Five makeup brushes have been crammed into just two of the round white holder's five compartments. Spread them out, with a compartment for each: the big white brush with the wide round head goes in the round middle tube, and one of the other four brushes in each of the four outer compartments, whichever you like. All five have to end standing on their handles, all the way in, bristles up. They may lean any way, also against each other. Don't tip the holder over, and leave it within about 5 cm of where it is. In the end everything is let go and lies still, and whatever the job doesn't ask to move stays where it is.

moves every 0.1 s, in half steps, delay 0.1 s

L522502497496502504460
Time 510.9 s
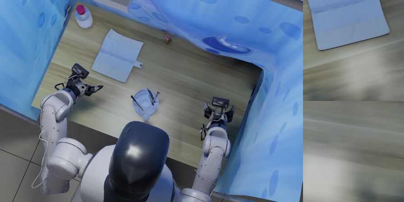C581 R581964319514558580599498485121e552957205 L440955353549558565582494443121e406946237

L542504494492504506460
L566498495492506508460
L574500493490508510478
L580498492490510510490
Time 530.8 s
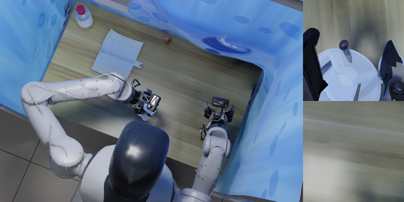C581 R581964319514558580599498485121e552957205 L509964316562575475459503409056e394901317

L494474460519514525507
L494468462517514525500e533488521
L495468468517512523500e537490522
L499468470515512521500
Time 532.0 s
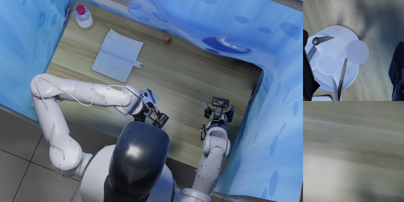C581 R581964319514558580599498485121e552957205 L506957305535593485446507416065e404896324

L483552517500498502487
L481564519
L483546511
L486542509
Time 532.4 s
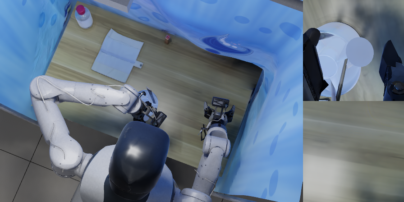C581 R581964319514558580599498485121e552957205 L504966308535593486446507416050e403899322

L485550515
L479558517
L479554517e489530485
L481550515e491530486
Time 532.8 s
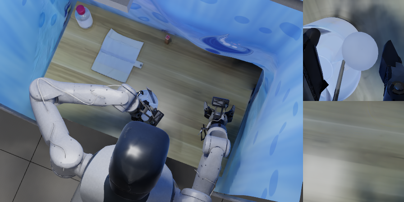C581 R581964319514558580599498485121e552957205 L501975311535593486446507416050e401902320

L485546513
L490532510
L490524506
L494512502498500502460
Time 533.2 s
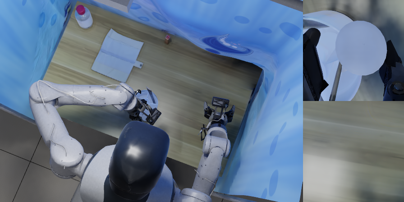C581 R581964319514558580599498485121e552957205 L499982313535593485446507416050e400906318

L496506502498500502460
L498502500500500500463
L500500500500500500482
L500500500500500500486
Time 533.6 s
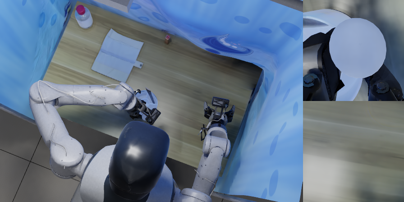C581 R581964319514558580599498485121e552957205 L498984314534593485446506416016e400906318

L500500500500500500486
L500500500500500500486
L504486494
L509470486
L519438473
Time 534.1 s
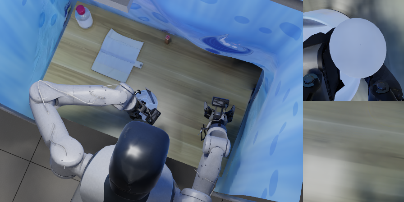C581 R581964319514558580599498485121e552957205 L498982313533593485446505416015e400906319

L528418465
L536404458
L538402452e529490517
L531406467496494492490e510494506
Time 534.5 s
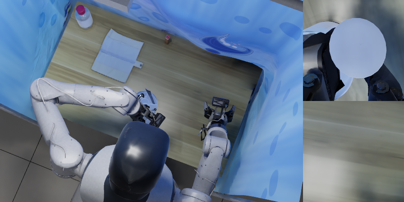C581 R581964319514558580599498485121e552957205 L503967305533593485447505415015e402902321

L525412485489486485490
L512440503491488488490
L506462504494492492490
L502482502498496496490
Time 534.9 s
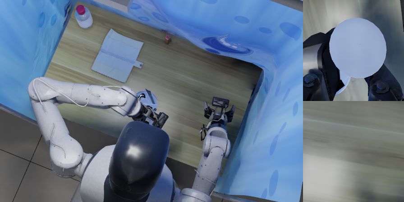C581 R581964319514558580599498485121e552957205 L507953302541589481453503412015e402900321

L502492502
hold
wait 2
L499494514496496496490
L497490524492492490490
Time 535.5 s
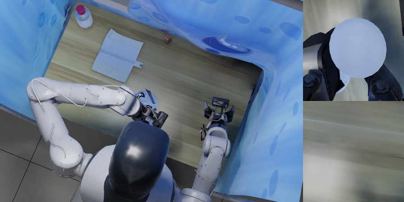C581 R581964319514558580599498485121e552957205 L507951302543588481454503411015e400900321

L492486548485484483490
L487482562479480479490
L483484573477478477490
L481486571477478477490
